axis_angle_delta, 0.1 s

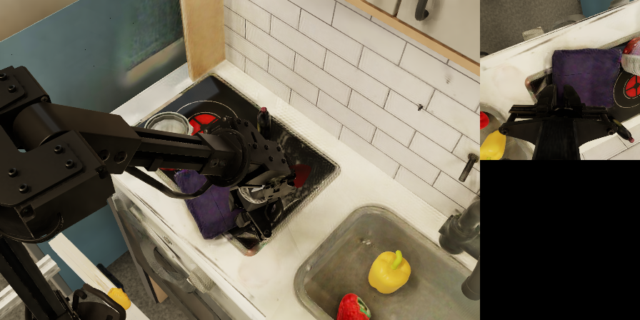R 244 11 40, 6 24 -97, 34 91 25, 9. Camera 14 -201 595, 42 39 -82, 69 -73 0

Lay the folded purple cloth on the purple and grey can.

position: 0.6 0.2 3.0; rotation: -0.11 -0.97 0.23 2.1; gripper: 0.0
